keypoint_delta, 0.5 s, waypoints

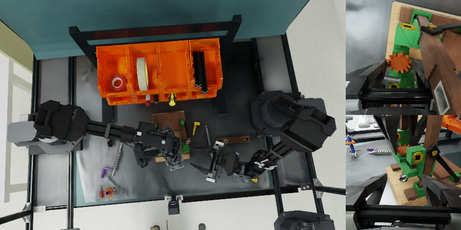R 84 921 45, -95 12 28, 28 2 96, 54. L -9 908 67, 3 100 -4, -31 5 95, 39. Camera 1043, 0 98 22, 100 0 0

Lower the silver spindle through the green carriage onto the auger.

R500500500499500496501500504 L502509500508498463484502537
